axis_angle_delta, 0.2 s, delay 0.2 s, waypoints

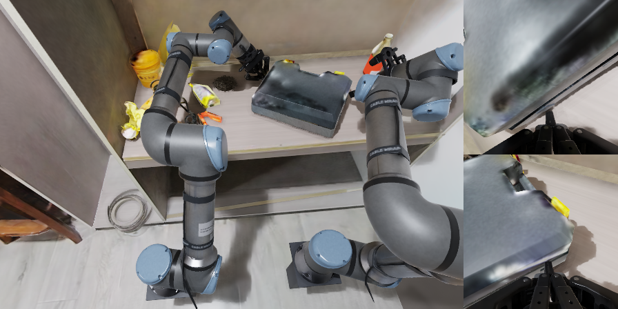R 485 -453 75, 50 36 -79, 53 -85 -6, 0. L 665 -167 22, -10 -60 -79, -38 76 -53, 0. Camera -184 24 708, 57 -2 -82, -7 -100 -3

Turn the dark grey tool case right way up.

right position: 1.8 0.6 1.9; rotation: 0.00 -0.59 0.81 2.5; gripper: 0.0
left position: 0.5 0.2 2.2; rotation: -0.50 -0.61 0.61 2.5; gripper: 0.0
